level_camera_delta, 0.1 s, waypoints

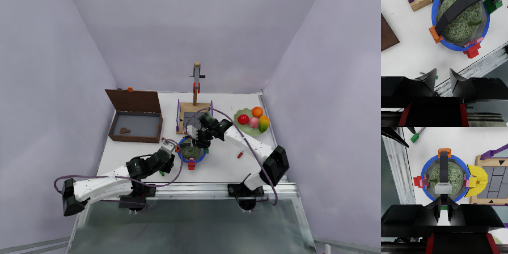R 60 815 352, -56 83 1, 2 1 100, 18. L -102 856 262, 44 72 54, 85 -14 -50, 38. Camera 973, 1 87 50, 100 -2 0

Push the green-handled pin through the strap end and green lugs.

R495500491500549500482 L479504492484452505499
